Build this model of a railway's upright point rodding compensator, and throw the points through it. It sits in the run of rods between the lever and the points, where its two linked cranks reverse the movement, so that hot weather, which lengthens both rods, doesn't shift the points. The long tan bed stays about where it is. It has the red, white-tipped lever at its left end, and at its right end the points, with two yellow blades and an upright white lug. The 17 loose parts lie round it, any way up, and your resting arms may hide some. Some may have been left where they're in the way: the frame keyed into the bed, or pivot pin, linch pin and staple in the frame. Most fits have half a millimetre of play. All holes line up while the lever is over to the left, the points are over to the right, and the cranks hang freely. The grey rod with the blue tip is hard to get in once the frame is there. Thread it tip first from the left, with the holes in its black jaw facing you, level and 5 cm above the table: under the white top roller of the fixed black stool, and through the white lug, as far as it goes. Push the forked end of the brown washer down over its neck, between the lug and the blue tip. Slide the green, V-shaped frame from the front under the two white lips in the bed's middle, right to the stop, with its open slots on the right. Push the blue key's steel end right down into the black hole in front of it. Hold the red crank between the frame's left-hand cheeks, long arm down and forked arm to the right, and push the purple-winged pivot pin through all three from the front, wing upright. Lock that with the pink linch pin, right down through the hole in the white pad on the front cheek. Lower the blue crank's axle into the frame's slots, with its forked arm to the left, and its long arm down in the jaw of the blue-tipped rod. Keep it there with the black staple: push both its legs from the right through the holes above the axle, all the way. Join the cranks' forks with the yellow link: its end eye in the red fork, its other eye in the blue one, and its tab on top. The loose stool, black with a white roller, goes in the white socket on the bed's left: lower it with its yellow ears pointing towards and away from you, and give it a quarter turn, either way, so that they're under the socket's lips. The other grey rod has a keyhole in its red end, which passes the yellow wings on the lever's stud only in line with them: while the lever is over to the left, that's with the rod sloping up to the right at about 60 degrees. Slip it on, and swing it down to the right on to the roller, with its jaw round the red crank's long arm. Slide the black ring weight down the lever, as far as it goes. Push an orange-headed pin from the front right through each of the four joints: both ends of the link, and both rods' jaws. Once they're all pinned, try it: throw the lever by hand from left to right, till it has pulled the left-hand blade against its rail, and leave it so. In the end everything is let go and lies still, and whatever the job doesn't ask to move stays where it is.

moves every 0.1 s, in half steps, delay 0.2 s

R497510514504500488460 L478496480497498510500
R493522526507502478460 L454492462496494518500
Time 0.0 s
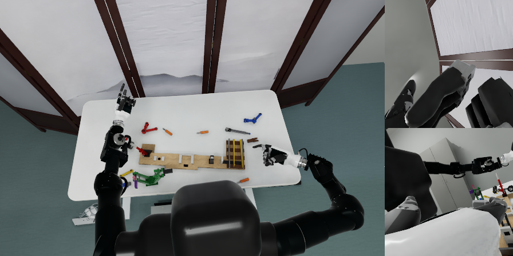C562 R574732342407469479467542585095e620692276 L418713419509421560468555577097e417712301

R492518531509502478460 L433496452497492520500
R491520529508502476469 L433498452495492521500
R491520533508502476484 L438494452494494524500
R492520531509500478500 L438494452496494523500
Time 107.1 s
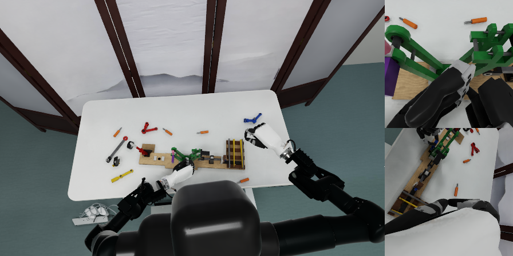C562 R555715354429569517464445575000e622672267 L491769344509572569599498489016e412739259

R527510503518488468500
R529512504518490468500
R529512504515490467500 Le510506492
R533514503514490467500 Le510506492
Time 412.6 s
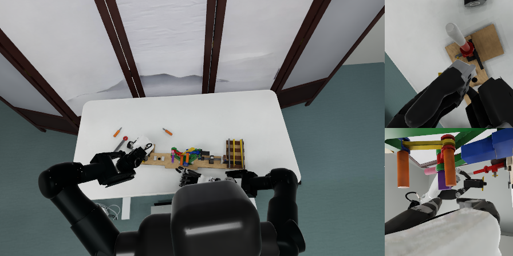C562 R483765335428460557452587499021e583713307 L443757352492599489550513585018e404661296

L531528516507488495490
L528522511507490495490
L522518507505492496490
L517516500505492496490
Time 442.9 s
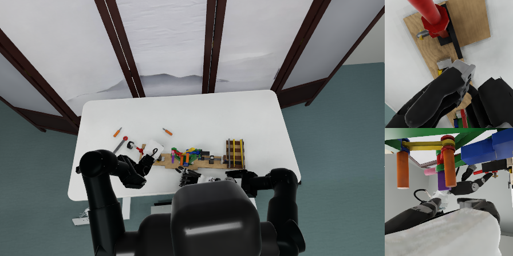C562 R483765336428460557452587499023e583713307 L456772355520598498540493592028e423667308

L492500503496494484500e455514487
L494500502e476510492
L495504498
L499504496
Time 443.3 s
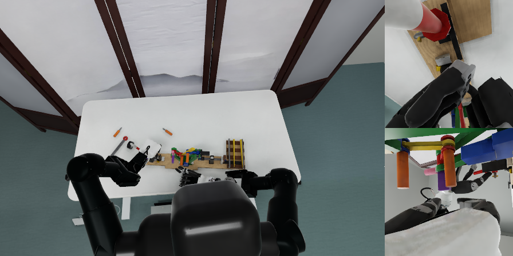C562 R483765336428460557452587499023e583713307 L455771356531595497537491593028e416668306

hold
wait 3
L500500500500500500481
L500500500500500500481
L500500500500500500493
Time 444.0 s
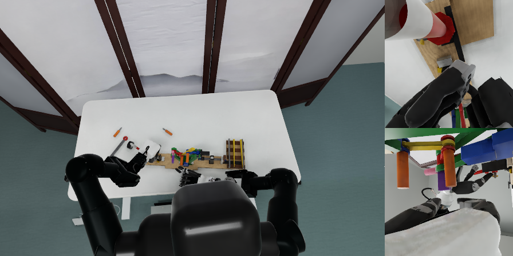C562 R483765336428460557452587499023e583713307 L455772356531595496536492593024e415669306

hold
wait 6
L500500500500514500500
L503500501500526500500
L501502502498530501500
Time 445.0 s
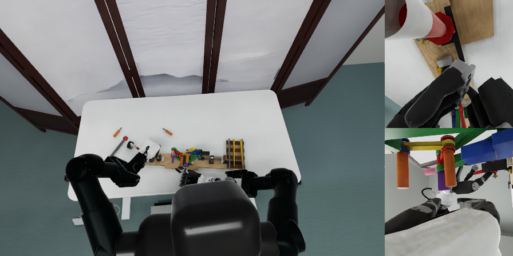C562 R483765336428460557452587499023e583713307 L455772356531595496538492592019e415669306

L501502502498530501500e474512488
L501500502500530500500e472514489
L498502501499528498500
L501502502500528500500
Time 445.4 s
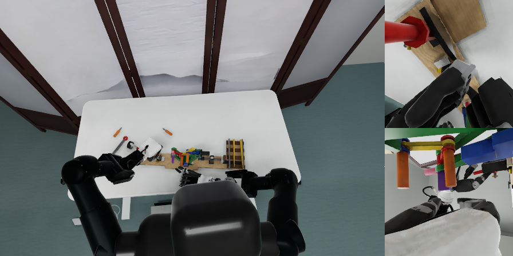C562 R483765336428460557452587499023e583713307 L455772356529595489557492582019e412670304

L501502502500530500500
L501500502501530502500e488516496
L501502502503530503500e488518496
L500502500502516499500
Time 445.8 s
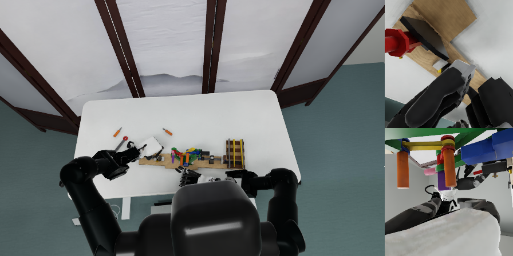C562 R483765336428460557452587499023e583713307 L455772355526595483574492567019e410672304

hold
hold
hold
hold
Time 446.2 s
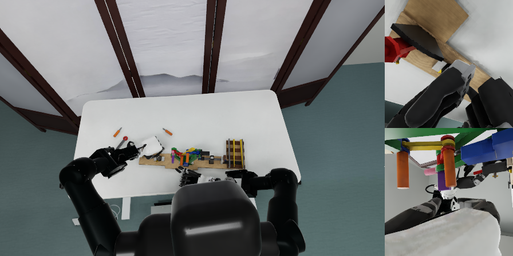C562 R483765336428460557452587499023e583713307 L455772355524595481580492559019e408674303

L502500499503512503500
L503500501507522506500
L503500501508526505500
L503500501508528505500e496514499
L503502503508528505500e490518497
L503502501508526505500
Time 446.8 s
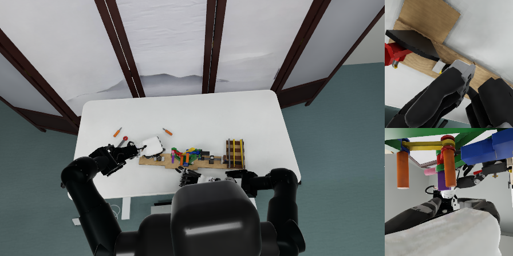C562 R483765336428460557452587499023e583713307 L455772355517597483589492546019e409675304

L503502501510524505500
L504500501510526505500
L504500501510526505500e492518496
L504502501510526505500e487520494
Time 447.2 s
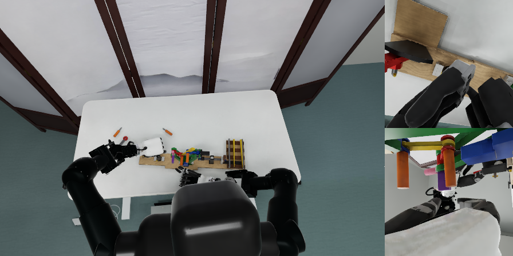C562 R483765336428460557452587499023e583713307 L455772355511599487596493527019e408677304

L504502499510524503500
L504500499510526505500
L504500501510528505500
L504500501510528505500e495522498
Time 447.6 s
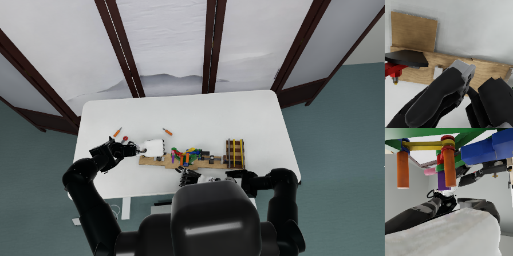C562 R483765336428460557452587499023e583713307 L455773355504600494600496506019e407681303

L504502501505516502500e492520495
hold
hold
L504500499
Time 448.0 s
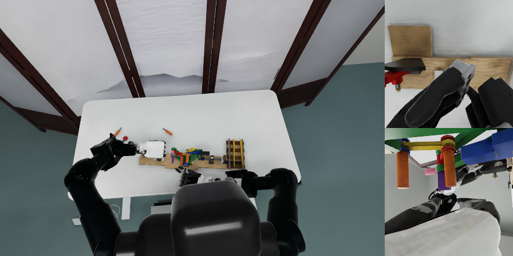C562 R483765336428460557452587499023e583713307 L455773355502600498600498494019e407683303

L504500499
L504500499
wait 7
L502500499500500500521
L500500500500500500521
L499500498500500500508
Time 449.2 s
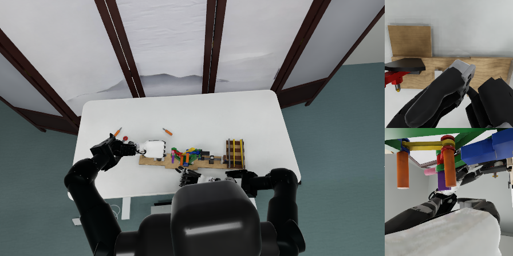C562 R483765336428460557452587499023e583713307 L455773355502600498600498494020e407683303

L496500501
L496500501
L496500501
L496500501
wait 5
L499490498
L500480494
L499458492
